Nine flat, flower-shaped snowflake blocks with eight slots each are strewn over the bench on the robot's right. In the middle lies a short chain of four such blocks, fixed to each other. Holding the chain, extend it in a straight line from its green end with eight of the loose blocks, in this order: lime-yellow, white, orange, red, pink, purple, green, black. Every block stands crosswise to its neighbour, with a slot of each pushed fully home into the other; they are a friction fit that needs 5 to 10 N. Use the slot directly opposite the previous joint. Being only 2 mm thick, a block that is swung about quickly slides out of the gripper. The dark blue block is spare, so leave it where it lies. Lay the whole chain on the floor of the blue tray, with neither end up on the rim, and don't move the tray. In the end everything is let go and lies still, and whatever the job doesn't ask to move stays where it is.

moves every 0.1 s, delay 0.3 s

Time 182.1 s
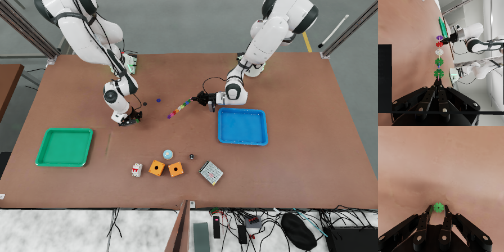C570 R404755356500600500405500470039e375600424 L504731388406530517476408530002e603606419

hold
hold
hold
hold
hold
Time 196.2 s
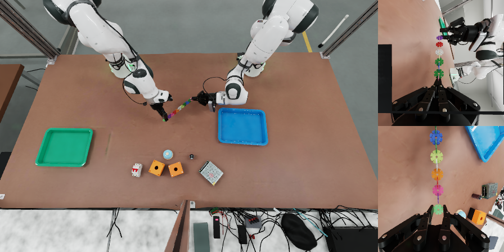C570 R461731349525592469560460431031e382600427 L504731389406530517476408530002e603606420

R501499501
R502499501
R503499502
R504499502
R504500503
R503500503
R503500503
R503500502
R502500502
hold
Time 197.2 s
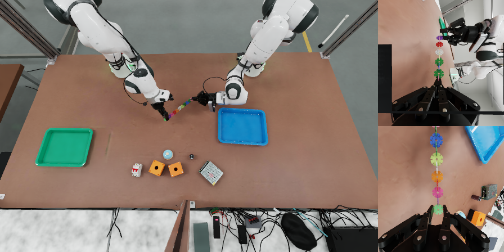C570 R463731350526592469560460431031e382600428 L504731389406530517476408530002e603606420

hold
hold
hold
R500500501
R501500501
R502500502
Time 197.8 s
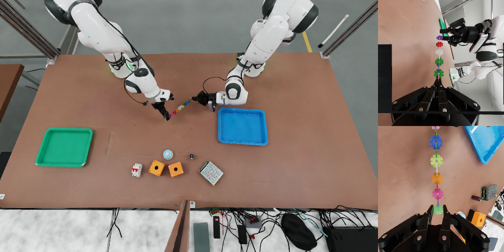C570 R463731351526592469560460431031e383600428 L504731389406530517476408530002e603606420

R503500503
R504500504
R505501504
R506501505
R507501506
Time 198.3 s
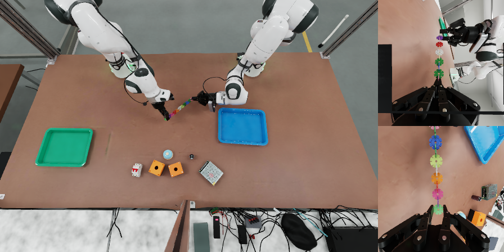C570 R463731351526592469560460430031e383600428 L504731389406530517476408530002e603606420

R507500506
R508500506
R507500506
R507500506
R507500506
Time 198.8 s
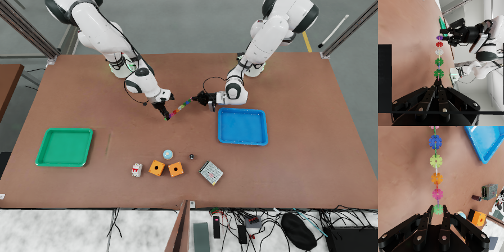C570 R464731351525592469559460430031e383600428 L504732389406530517475408530002e603606420

R507500506
R506500505
R505500504 L499499499
R504500503 L498499498
R504500503 L498499498
R504500503 L498499498
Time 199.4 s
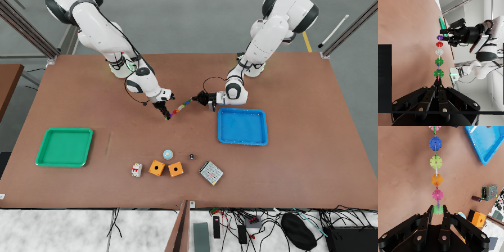C570 R464731352525592469560460431031e384600428 L504732389406531517475408530002e603606420

R504500503 L498499498
R504500503 L498499498
R504500503 L498499498
R504500503 L498499498
R504500503 L498499498
R504500503 L498499498
R503500503 L498499498
R503500502 L498499498
R503500502500500500514 L498499498
R502500502500500500507 L499499498
R502500502500500500515 L499499498
R501500501500500499509 L499499498
R494500494500500500507 L501502502
R488501489 L503503505
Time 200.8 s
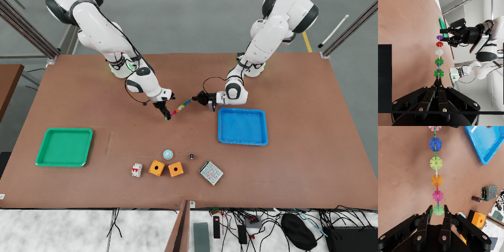C570 R466731353525592469560460431037e384600428 L504731389406530517476408530002e603606420

R488501489 L503504505
R491501492 L503504505
R496500496 L503503504
L502502503
R502500502 L501501501
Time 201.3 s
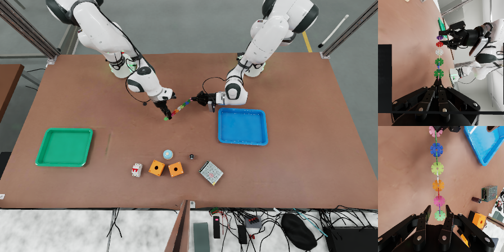C570 R466731353525592469559460430046e384600428 L503731388406530517476408531002e603606420

R503500502
R502500502
R501500502
R497499498
R492497494
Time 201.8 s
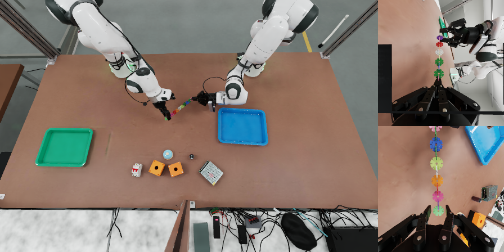C570 R465731352525592469560460431046e384600428 L504731389406530517476408530002e603606420

R480494485
R470491478501502500500
R472492481
R470496496502509500500
R469501513505516500500
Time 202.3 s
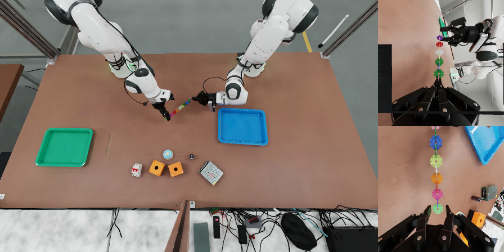C570 R463731350526592469561460431046e382600427 L504731389406530517476408530002e603606420

R469505529507522500500
R465506538508526501500
R461504541508529502493
R460502542508530502493 L500500500499500499498
R460500542508530502493 L501500501497500497498
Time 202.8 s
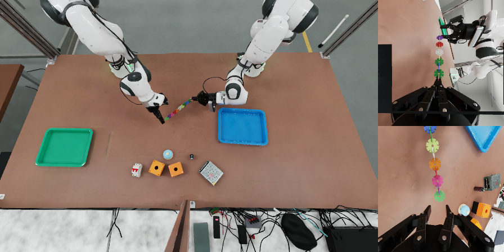C570 R454732347524593471550463422046e379599427 L504731389406530517476408530002e603606420

R460500542507530502500 L501500501495500495498
R459501542507530503500 L501499502491500493498
R459501542508530503500 L501496503488500492498
R460501541508530502500 L501493505485501490498
R461501540507530502500 L503491507483501488498
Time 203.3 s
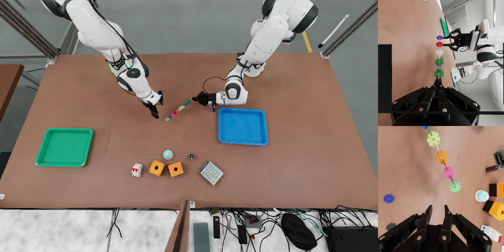C570 R444737359515596475522472406038e379596433 L505733389407533517473409531002e603605420

R461501540507530502500 L506490509480501486498
R461502541507530502500 L508490511478501484498
R461502541507529502500 L510490512478501484498
R462501541507529502500 L510490513478502483498
R462501541507529502500 L511491512479502484498
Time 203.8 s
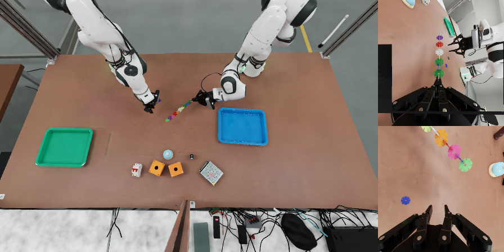C570 R435741370508598482492482402038e378594439 L504734388412547510462418543002e601602426

R462501541507530502500 L510492510479502485498
R465504539507529502500 L509493508482502488498
R469506534506527502500 L508493506485503490498
R475505527504521502500 L505493503489503493498
R481507519503517502500 L503493500491502495498
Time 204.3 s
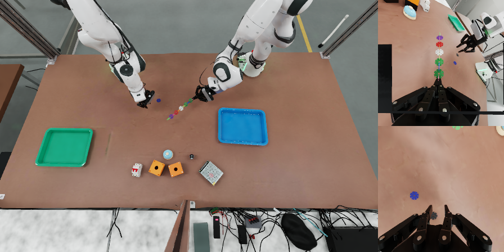C570 R423745383503600492457494410038e377592444 L506734391426567495445443561002e600597437

R487508513502514502500 L502493499492501496498
R490510510502513501500 L501493500493501497498
R492511508502511501500 L500493500494502497498
R493513507502509501500 L500493500494502498498
R493511505501507501500 L500493499495502498498
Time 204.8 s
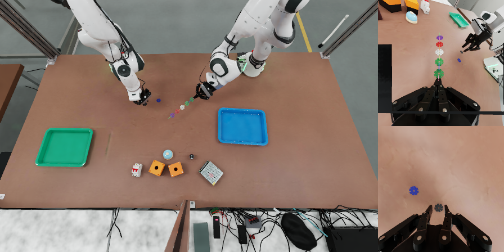C570 R418749389501600497440498420038e377592446 L508734392431572489441454567002e599597440

R494510504501507501500 L501493499495501498498
R495510503500506501500 L501493498496501498498
R496510502500506501500 L500493499496501499498
R496508501500505501500 L500494499497501499498
R496506501500504501500 L501496500
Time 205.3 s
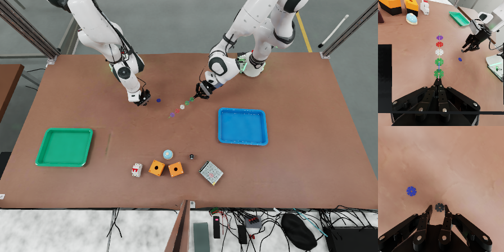C570 R417753391501600500433501426038e377593442 L508733392434574486440459569002e599597441

R497503501500503501500 L501498500
R497501500 L501500500
R497501500 L502501500
R497500499 L502502500
R497500500 L501502500
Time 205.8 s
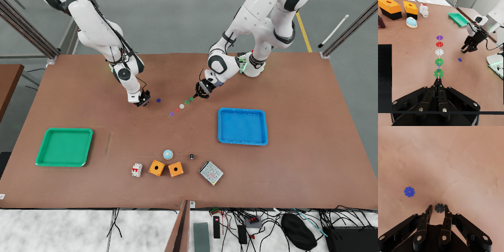C570 R416755392501600501431501428038e378594439 L508731392434574484440462571002e599596442

L501502501
L500502502
L500502502
L501502501
hold
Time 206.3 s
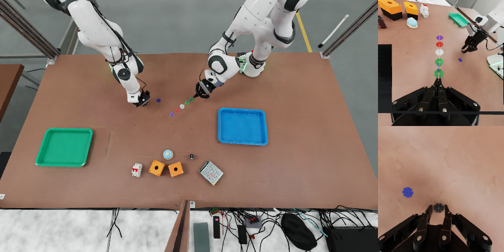C570 R416755391500600500429501429038e377594439 L508731392434574484440462571002e599596442

hold
hold
hold
hold
hold
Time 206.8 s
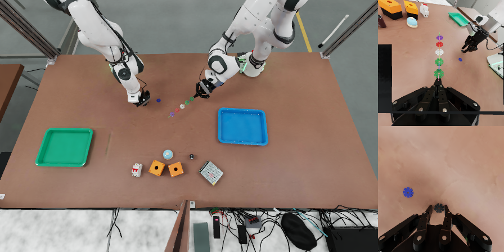C570 R416755391500600500429500429038e378594439 L509732392435574484440462571002e599596442

hold
R499500501500501500500
R499500501500502500500
hold
R499500500500503500500
R499500500500503500500
R499500500500503500500
R500500500500503500500
R500500500499503500500
R500500500499503500500
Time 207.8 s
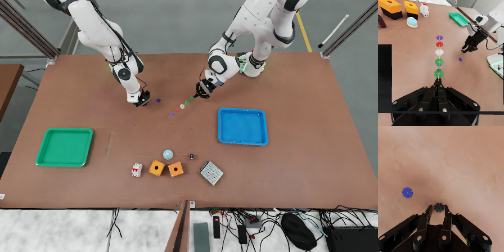C570 R415755391500600501427500431038e377594439 L509732392435574484440462571002e599596442

R500500500499503500500
hold
R500500500500503500500
hold
hold
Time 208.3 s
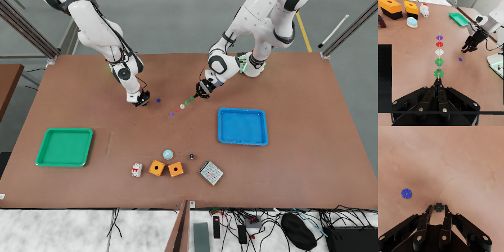C570 R415755392500600500425500434038e378594439 L509732392435574484440462571002e599596442

R499501500
hold
R500503500
R500504500
R500505500
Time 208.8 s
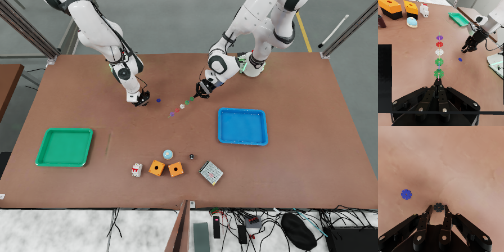C570 R415755392500600500423500436038e378594439 L508732392434574484440462571002e599596442

R501506500
R501507500
R502508500
R502508500
R502508500
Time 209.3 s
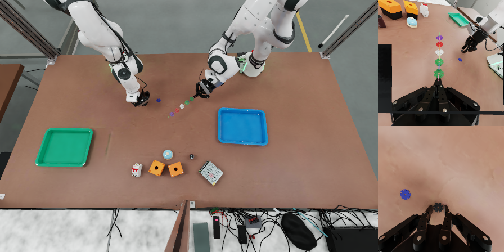C570 R415756391500600500423500436038e378594439 L508732392434574484440462571002e599596442

R502506500
R502505499
R502504499
R502504499
R502503499
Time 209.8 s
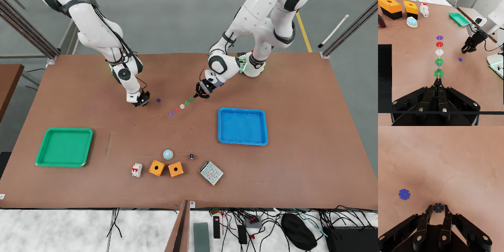C570 R415757392500600500423500436038e378594437 L508732392434574484440462571002e599596442

R502503498
R502503498
R502503498
R502503498
R502503498
R502503498
R502503498
R502503498
R501501499
R500499500
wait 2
R500498500501501500491
R500498500501501500491
R500498500501501500463
R498496502501501500470
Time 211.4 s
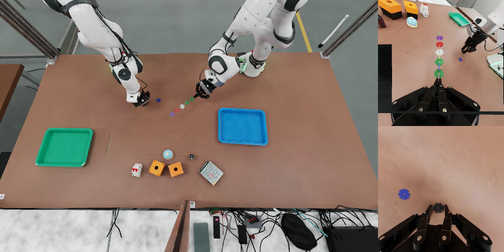C570 R415757392500600500423500436038e378594437 L509732392434574484440462571002e599596442

R498495502501501500470
R498495502501501500470
R498491502501499500490
R498486502502497500490
R498475500503491500490
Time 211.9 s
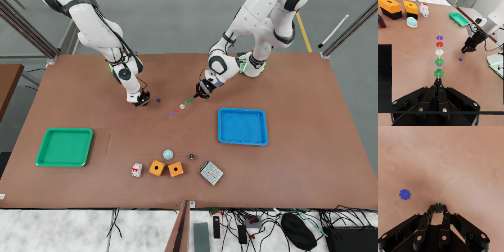C570 R415757392500600500423500436031e378594437 L509732392434574484440462571002e599596442

R499464497504486500490
R506461487505481500490
R513463480505477500490
R519469475506475500490
R524476473508474499490
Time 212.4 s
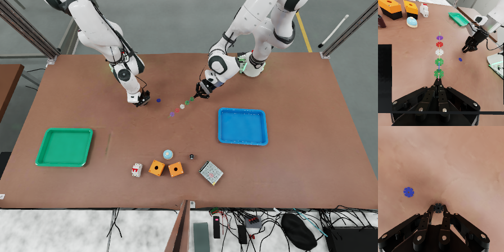C570 R416754392500600504429503430031e378594439 L509732392434574484440462571002e599596442

R525481472509473499490
R527486470509472499490
R527490469510472499490
R527492468510471500490
R527492467510471500490
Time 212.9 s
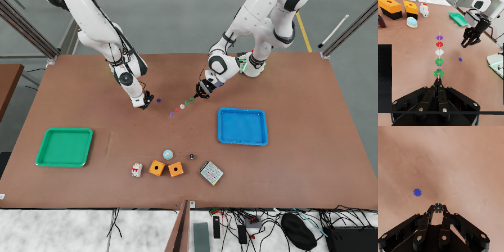C570 R423744383498600510453508412031e377593441 L509732392434574484440462571002e599596442

R527490466510471500490
R528489467510471499490
R528488467510471499490
R529487467510471499490
R529487467509471499490
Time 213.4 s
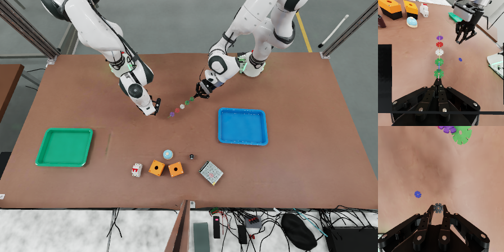C570 R432740372493598518485517403031e380598429 L509732392434574484440462571002e599596442

R530487467509471499490
R530487468509471500490
R531486468510471500490
R531486468510471500490
R530486469509473500490
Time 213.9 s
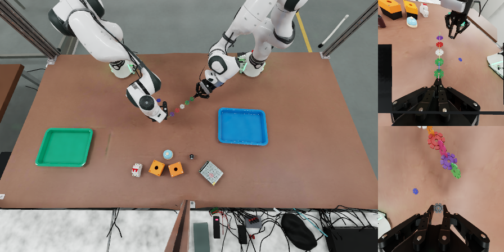C570 R441737361487596524518526405031e384607417 L508732392434574484440462571002e599596442

R527487471508476499490
R523488476508479499490
R521489482507483499490
R519489488506486500490
R517489492504488500490
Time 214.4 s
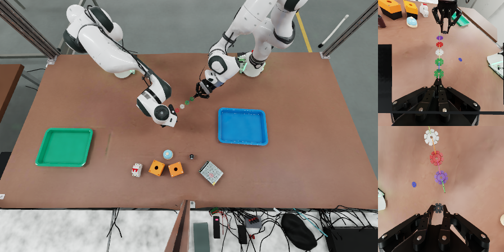C570 R451734351478594527546535418031e391619408 L508732392434574484440462571002e599596442

R515489495504489500490
R511489497503491500490
R509490500503493500490
R509490503502495499490
R509491505502496499490
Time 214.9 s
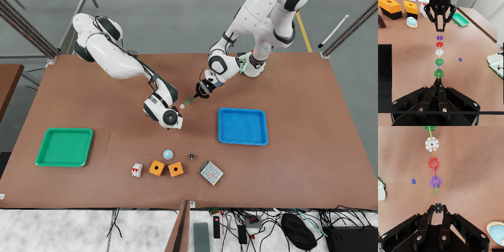C570 R456733347475592529556538426031e396627404 L508732392434574484440462571002e599596442

R507490506502496500490
R506490504502496500490
R504490503502497500490
R503491502502497500490
R502491502502497500490
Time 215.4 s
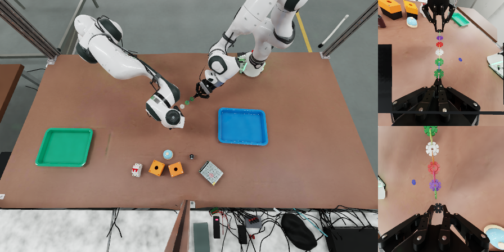C570 R458733347475592529558538428031e397628404 L508732392434574484440462571002e599596442

R502491502502497500490
R503492501501497500490
R502494500
R501497500
hold
